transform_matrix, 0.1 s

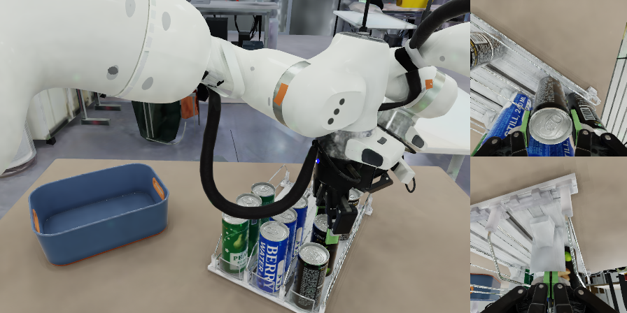R 529 -278 73, -40 46 -79, -76 -65 1, 0. L 354 -171 127, 0 0 -100, -99 -11 0, 53. Camera -153 9 562, 87 -1 -49, 0 -100 3
right matrix: 0.512 -0.758 -0.405 0.529 -0.600 -0.652 0.463 -0.278 -0.615 0.006 -0.789 0.073; gripper: 0.000
left matrix: 0.108 -0.994 -0.004 0.354 -0.994 -0.108 0.002 -0.171 -0.003 0.004 -1.000 0.127; gripper: 0.053

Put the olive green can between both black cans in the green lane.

left matrix: 0.110 -0.994 0.000 0.353 -0.994 -0.110 0.002 -0.172 -0.002 0.000 -1.000 0.118; gripper: 0.025
